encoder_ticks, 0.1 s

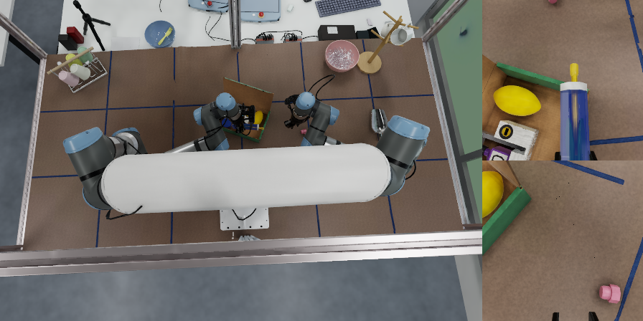R joints 38 -75 119 -96 115 43, 390 -290 145, -1 -1 -100, 30 -95 1, 32. L joints -30 -136 -99 -93 -116 21, 390 -15 173, -2 -25 -97, -100 10 0, 30. Camera -148 13 1628, 24 0 -97, -5 -100 -1
2482,1194,3398,951,3354,2538,32,1710,500,927,991,729,2287,30

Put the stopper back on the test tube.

2505,1119,3383,1074,3376,2208,33,1710,500,927,991,729,2287,0
